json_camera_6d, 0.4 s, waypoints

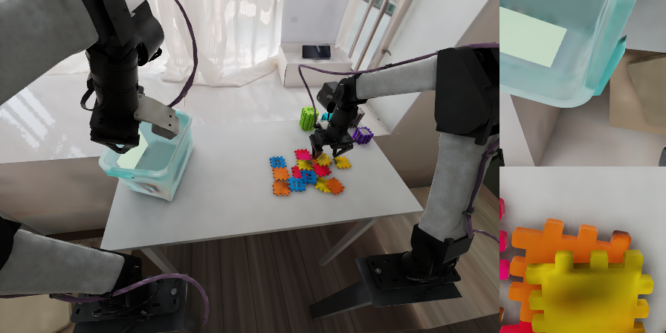R 251 -38 724, -5 64 76, 99 -10 14, 67. L -249 -63 425, -40 45 80, 12 89 -44, 61. Camera 560, 5 -63 -78
{"right": {"position": [0.251, -0.038, 0.724], "rotation": [-0.164, -0.760, 0.629, 0.985, -0.095, 0.142], "gripper": 0.067}, "left": {"position": [-0.249, -0.063, 0.425], "rotation": [0.911, 0.083, 0.405, 0.116, 0.889, -0.443], "gripper": 0.061}}

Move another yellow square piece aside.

{"right": {"position": [0.251, -0.029, 0.739], "rotation": [-0.138, -0.767, 0.626, 0.989, -0.075, 0.127], "gripper": 0.068}, "left": {"position": [-0.249, -0.063, 0.425], "rotation": [0.911, 0.081, 0.404, 0.116, 0.890, -0.441], "gripper": 0.062}}
